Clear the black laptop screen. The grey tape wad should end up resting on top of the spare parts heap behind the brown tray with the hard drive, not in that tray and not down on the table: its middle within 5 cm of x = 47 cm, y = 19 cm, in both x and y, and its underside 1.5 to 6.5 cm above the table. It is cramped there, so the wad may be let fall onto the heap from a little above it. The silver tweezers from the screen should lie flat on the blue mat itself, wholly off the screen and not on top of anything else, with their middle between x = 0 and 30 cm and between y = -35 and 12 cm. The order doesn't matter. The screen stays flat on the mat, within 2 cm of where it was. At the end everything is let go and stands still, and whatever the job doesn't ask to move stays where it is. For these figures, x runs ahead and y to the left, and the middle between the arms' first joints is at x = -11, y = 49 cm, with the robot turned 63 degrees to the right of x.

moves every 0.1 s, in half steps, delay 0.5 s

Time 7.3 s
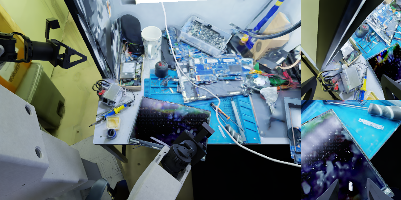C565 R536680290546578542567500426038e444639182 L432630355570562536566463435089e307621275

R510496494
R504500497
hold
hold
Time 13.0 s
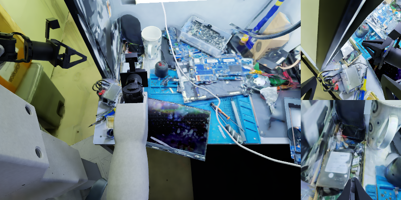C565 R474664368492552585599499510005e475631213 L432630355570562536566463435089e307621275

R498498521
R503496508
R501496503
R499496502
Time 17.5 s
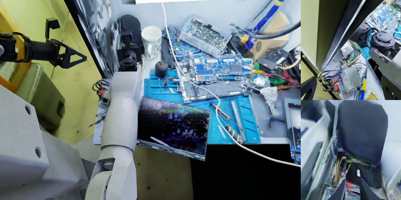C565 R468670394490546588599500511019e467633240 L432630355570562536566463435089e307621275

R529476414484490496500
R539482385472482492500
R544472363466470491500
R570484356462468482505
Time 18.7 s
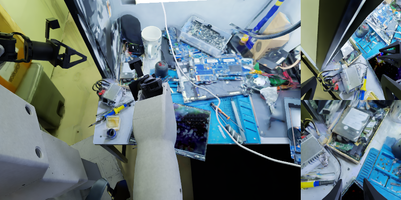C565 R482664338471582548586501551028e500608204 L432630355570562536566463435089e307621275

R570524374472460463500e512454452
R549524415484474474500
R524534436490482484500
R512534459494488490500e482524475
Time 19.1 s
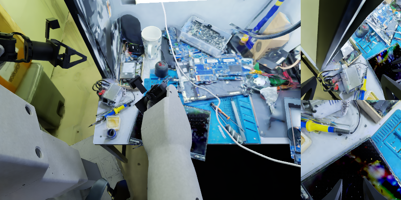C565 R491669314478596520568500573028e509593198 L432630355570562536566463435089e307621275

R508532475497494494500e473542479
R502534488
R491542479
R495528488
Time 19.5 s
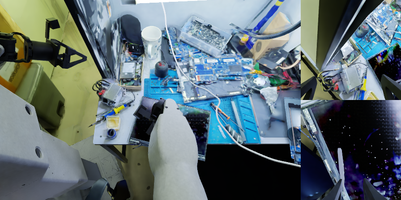C565 R502675294497600502550500587028e511587191 L432630355570562536566463435089e307621275

R501514498e478532491
R504508500e476534490
R495516493
R483520485
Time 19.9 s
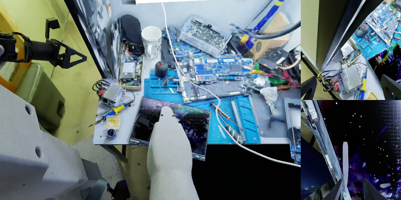C565 R502681290500600500546500589028e508591189 L432630355570562536566463435089e307621275

R494506495
hold
R504496500
R505498498
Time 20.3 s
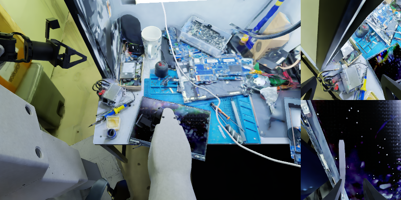C565 R504683291501600502547498588028e505595188 L432630355570562536566463435089e307621275

R503498499
hold
hold
hold
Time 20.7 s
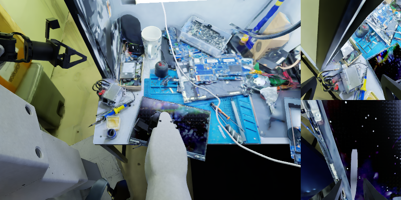C565 R502684290500600500547500588028e504596187 L432630355570562536566463435089e307621275

R500504500
R503508499
R503512499
R501512498
R501512498500502500500e486520497
R501512498e486522497
R492516494
R489514494
R494508499499500502472
R497504501499500502472
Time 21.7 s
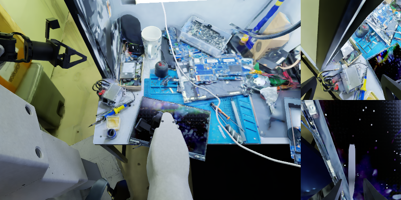C565 R505685290501600501548499588028e504597187 L432630355570562536566463435089e307621275

R496504500500500500487
R496504500
R496504500
R498504499
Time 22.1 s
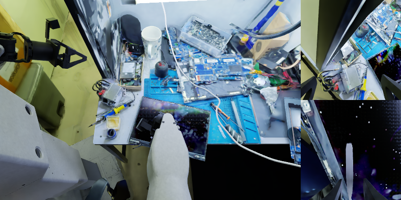C565 R505686290501600501548499588014e502599186 L432630355570562536566463435089e307621275

hold
hold
R496502500
hold
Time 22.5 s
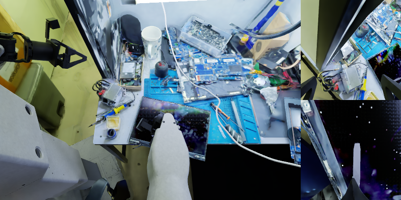C565 R505686290501600501548499588000e502599187 L432630355570562536566463435089e307621275

R498496499
R498488499
R499486502499500502514
R501486503499500502514
R505488507498500499526
R504490509498500499516
R503492511501500498508
R507492508
R508492502
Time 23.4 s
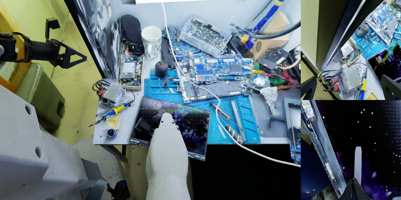C565 R503686290500600500548500588013e502599187 L432630355570562536566463435089e307621275

R509492500
R509492500
R509494500
R508494502
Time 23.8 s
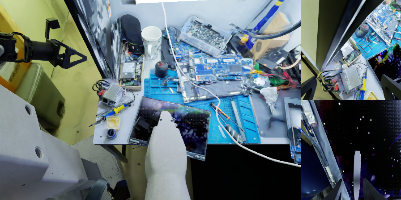C565 R502686291499600500548500588028e503599188 L432630355570562536566463435089e307621275

R504496500
R503498499
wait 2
R502502501
R502506501
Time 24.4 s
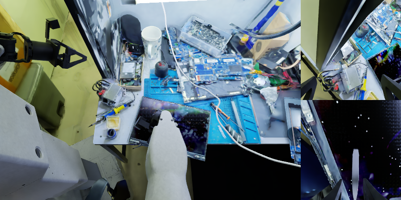C565 R503685292500600500548500588028e503599188 L432630355570562536566463435089e307621275

R504508502
R504512500
R502510501
R500508504
R500508504
R499506502
R497504501
R497504501
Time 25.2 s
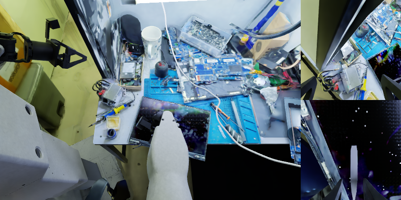C565 R505686291500600500548500587028e503599188 L432630355570562536566463435089e307621275

R497504501
R497504501
hold
hold
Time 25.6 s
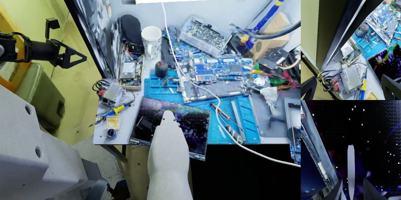C565 R505687292501600500548500588028e503599189 L432630355570562536566463435089e307621275

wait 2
R500502500
R500504500
R500504500
R500504500
R500502500500500500472
R500502500500500500472
R500500500500500500487
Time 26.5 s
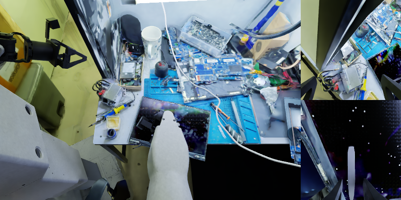C565 R505687292500600500548500588028e503600189 L432630355570562536566463435089e307621275

R500500500500500500493
R500500500500500500493
R500500500500500500493
hold
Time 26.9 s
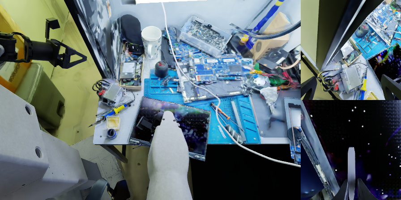C565 R505688292500600500548500588009e503600189 L432630355570562536566463435089e307621275

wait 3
R499480502
R499458502
R500446538500492500493
R510440575501484498493
R514456620503476499493
R505474647503470499493
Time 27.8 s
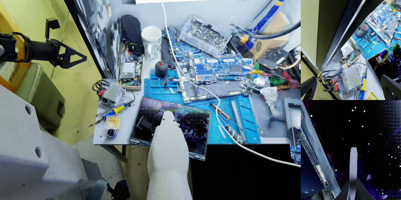C565 R505687292500600500548500588009e503599190 L432630355570562536566463435089e307621275

R501488654501468498493e502520643
R501490658501466498493e494518650
R497508649500468500493e484518647
R498522646500470500493e476516645
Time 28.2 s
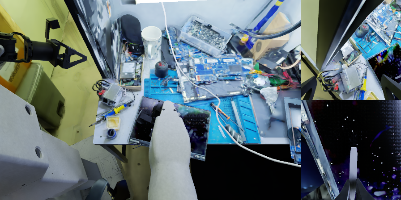C565 R505679303500600500539501592009e505598198 L432630355570562536566463435089e307621275

R500522608500478500493e477512610
R499520572500488500493e480510573
R495522531
R498524504
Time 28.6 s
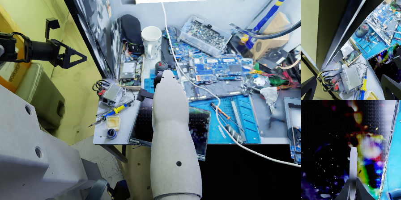C565 R506679326500600500522500598009e506601220 L432630355570562536566463435089e307621275

R509528491
R504530493
R499522497
R500516500
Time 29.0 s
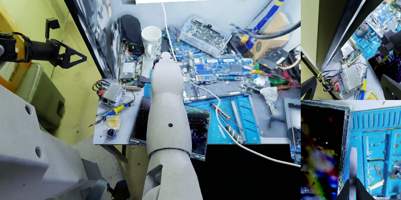C565 R505682343500600501511499599009e502603236 L432630355570562536566463435089e307621275

R497510501
R497508501
R500506500
R500502500
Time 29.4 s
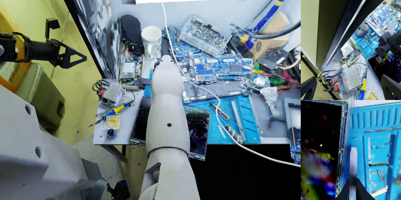C565 R507688341500600500513500599009e501604237 L432630355570562536566463435089e307621275

hold
hold
R500500500500500500514
R500500500500500500511
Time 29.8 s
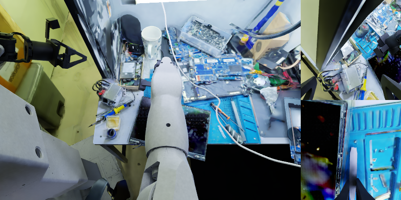C565 R506689341500600500512500599009e501605237 L432630355570562536566463435089e307621275

R500498500500498500508
hold
hold
hold
R501482498
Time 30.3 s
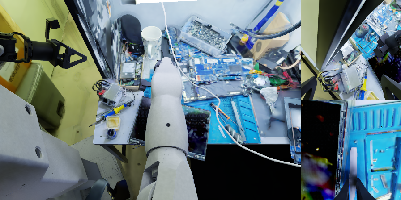C565 R506689341500600500512500599018e501605237 L432630355570562536566463435089e307621275

R500466500
R503442495
R513424489
R519426481
R520436479
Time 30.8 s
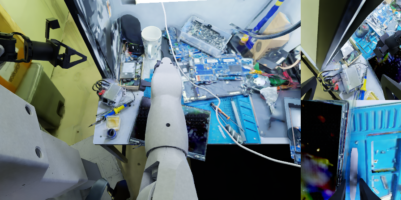C565 R506689341500600500511500599018e501604237 L432630355570562536566463435089e307621275

R513456480
R508468484
R505484491
R503494495
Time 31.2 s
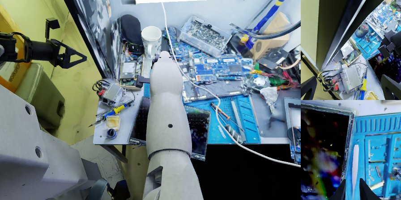C565 R505677340500600500510500599018e504601234 L432630355570562536566463435089e307621275

R502498496
hold
hold
hold
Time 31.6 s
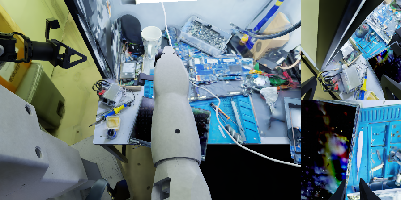C565 R507670337500600500510500599018e507598230 L432630355570562536566463435089e307621275

hold
hold
hold
hold
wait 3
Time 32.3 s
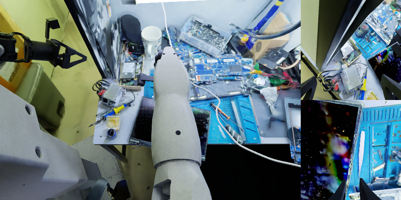C565 R507670336500600500511500599018e507598230 L432630355570562536566463435089e307621275

hold
hold
hold
hold
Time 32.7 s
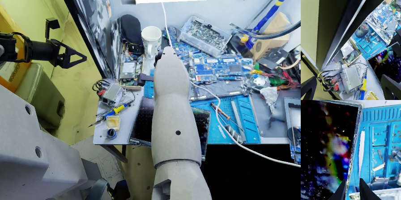C565 R507670336500600500511500599018e507598230 L432630355570562536566463435089e307621275

hold
hold
hold
hold
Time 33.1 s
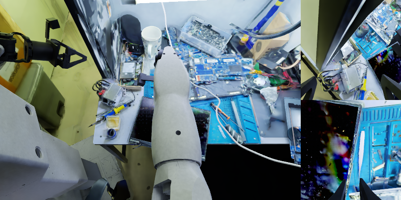C565 R507670336500600500511500599018e507598230 L432630355570562536566463435089e307621275

done
